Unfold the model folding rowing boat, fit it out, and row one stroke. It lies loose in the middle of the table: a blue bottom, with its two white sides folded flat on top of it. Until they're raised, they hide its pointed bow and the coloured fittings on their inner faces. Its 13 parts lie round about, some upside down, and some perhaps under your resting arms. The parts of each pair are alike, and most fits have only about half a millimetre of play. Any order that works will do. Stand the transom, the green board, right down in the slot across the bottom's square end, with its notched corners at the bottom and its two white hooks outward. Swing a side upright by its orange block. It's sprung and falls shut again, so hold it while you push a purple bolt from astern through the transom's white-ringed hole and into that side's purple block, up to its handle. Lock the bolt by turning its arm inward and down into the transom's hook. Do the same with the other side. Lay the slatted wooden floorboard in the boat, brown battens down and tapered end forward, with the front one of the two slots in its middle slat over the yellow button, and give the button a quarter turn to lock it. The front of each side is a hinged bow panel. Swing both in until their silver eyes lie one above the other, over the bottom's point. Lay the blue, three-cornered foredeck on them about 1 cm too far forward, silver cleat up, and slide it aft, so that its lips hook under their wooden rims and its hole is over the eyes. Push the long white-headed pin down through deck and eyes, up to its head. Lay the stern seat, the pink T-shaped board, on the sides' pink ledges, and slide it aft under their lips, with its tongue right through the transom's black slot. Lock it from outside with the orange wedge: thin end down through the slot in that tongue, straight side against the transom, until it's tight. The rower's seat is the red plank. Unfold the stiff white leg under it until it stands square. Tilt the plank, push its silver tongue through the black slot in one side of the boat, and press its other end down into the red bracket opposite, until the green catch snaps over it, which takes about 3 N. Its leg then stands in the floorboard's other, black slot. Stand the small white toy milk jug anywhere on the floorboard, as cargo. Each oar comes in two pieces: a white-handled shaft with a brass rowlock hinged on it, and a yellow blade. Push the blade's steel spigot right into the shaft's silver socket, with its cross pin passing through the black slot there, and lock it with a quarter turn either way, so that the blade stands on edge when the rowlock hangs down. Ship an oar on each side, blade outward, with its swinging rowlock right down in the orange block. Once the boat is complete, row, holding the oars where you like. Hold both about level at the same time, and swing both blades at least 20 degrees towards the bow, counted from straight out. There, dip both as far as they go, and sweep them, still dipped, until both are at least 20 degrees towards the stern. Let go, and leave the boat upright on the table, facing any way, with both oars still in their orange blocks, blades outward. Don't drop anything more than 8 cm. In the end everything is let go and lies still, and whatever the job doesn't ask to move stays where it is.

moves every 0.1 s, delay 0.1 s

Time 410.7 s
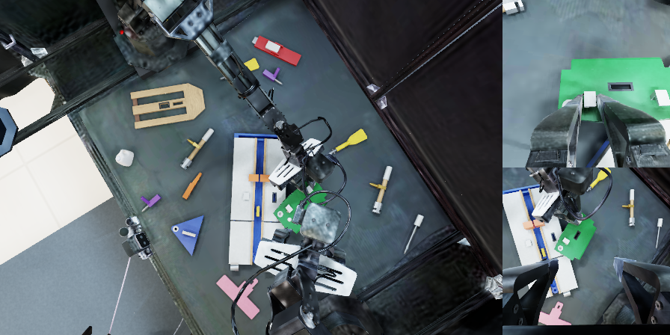C585 R527649231527590533406516531065 L535703255539568438430478432012

L480489530503496510490
L478488533503495512490
L476487536503494513490
L474488537504494514490
L479490531503495511490
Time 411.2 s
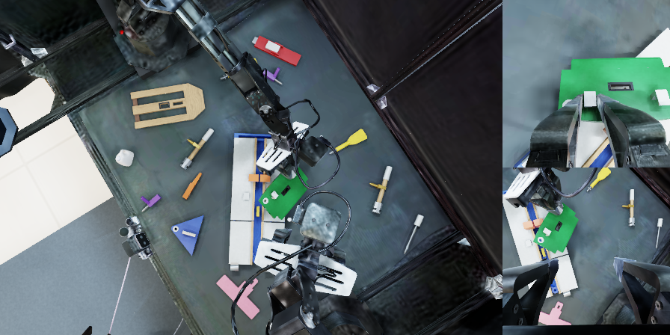C585 R527649231527590533406516531065 L524698265529576442440467427012

L479490530503495511490
L476491532503494513490
L479492531502495512490
L478492531502494513490
L476491532502493515490
